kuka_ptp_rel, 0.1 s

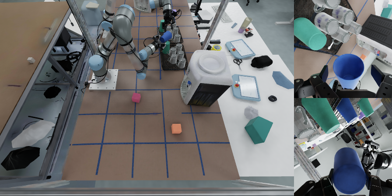R joints 83 -53 125 -246 -33 207, 574 -81 234, 64 77 -6, -62 56 54, 61. L joints -92 -112 -97 -47 39 -45, 627 15 244, 12 -78 -61, 55 -46 70, 87. Camera 432 -1123 1004, -2 48 -88, 100 0 -2

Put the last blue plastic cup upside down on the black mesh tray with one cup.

R: PTP_REL {A1 -0.16, A2 -3.15, A3 0.61, A4 8.39, A5 -1.10, A6 -4.92}
R: GRIP(21.3)
L: PTP_REL {A1 0.45, A2 0.64, A3 -0.62, A4 -0.61, A5 -0.08, A6 0.71}
L: GRIP(87.3)
